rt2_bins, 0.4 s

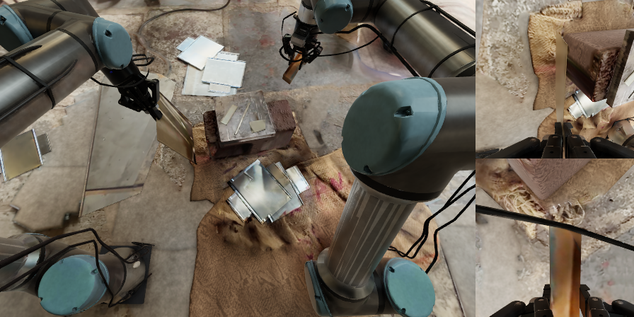R 702 -203 177, 0 0 -100, 50 87 0, 34. L 424 239 258, -43 -44 -79, 18 -90 40, 5. Camera 80 2 776, 38 1 -93, 1 -100 -1

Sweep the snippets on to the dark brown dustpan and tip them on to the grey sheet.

0 72 153 150 128 127 175 255 122 159 124 45 112 132 255
